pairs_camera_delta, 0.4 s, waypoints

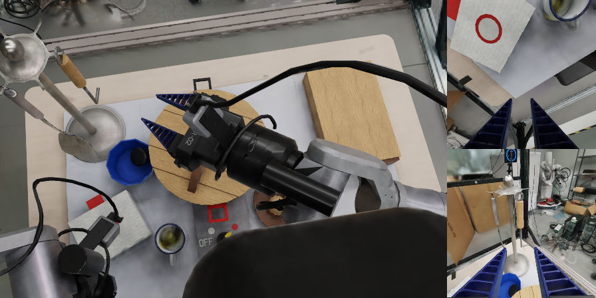R -111 -64 638, -87 -41 27, 47 -85 24, 44. L -245 256 765, -2 30 95, 89 43 -12, 30. Camera 967, 0 -27 -96

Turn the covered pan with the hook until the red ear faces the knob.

R: position x=+10 y=+6 z=-4 rotation rx=-0.2 ry=-0.3 rz=+0.6 grip=+1 | L: position x=+0 y=+0 z=+0 grip=+1
